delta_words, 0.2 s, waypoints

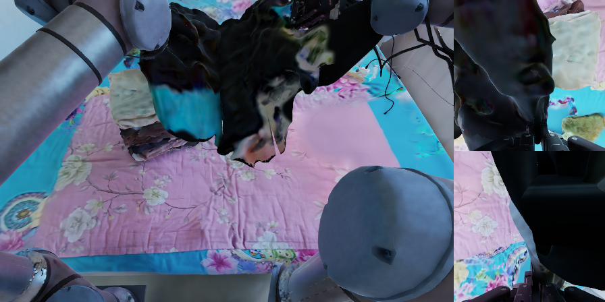R 178 339 642, -47 76 45, -86 -51 -5, 9. L -207 325 621, -3 82 58, -100 1 -5, 10. Camera 828, 1 82 57, 100 -1 0

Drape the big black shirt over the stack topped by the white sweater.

R left 108 up 6 away 27 ccw 6 tipleft 1 close 9 L left 106 up 6 near 16 ccw 6 close 10
